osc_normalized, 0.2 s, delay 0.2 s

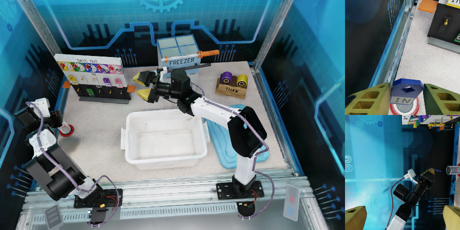R 365 112 302, 26 97 -2, 0 -2 -100, 73. L 339 514 156, 80 20 -56, 25 -97 1, 32. Camera -183 2 945, 53 -3 -85, -5 -100 0

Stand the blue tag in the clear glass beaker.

[0.000, 0.000, 0.000, 0.000, 0.000, 0.000, -0.58, 0.001, 0.002, -0.009, 0.000, 0.000, 0.000, 0.54]
